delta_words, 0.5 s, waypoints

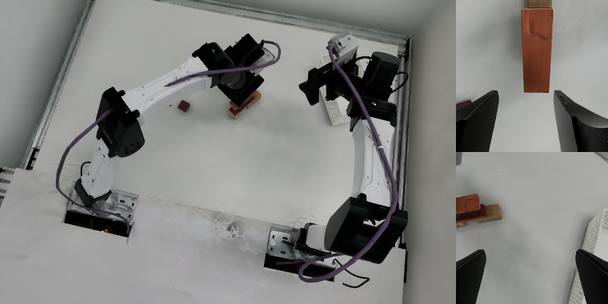R 236 764 414, -47 48 74, 85 2 53, 86. L 25 869 417, 27 92 29, 69 2 -72, 51. Camera 998, 0 96 27, 100 0 0

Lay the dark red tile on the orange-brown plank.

R right 0 tipaway 0 open 1 L left 75 up 30 away 15 tipaway 5 ccw 9 tipright 5 open 1
